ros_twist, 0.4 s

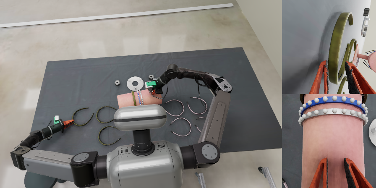R 453 -98 213, -3 49 -87, 99 11 2, 21. L 375 485 30, 49 -74 -47, 26 -39 88, 22. Camera -95 10 1200, 48 -3 -88, -10 -99 -2

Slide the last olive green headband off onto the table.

right_twist: {linear: {x: 0.000, y: 0.001, z: 0.000}, angular: {x: 0.00, y: 0.00, z: 0.00}}
right_gripper: {position: 0.022}
left_twist: {linear: {x: -0.013, y: -0.012, z: 0.107}, angular: {x: 0.11, y: 0.02, z: -0.05}}
left_gripper: {position: 0.022}
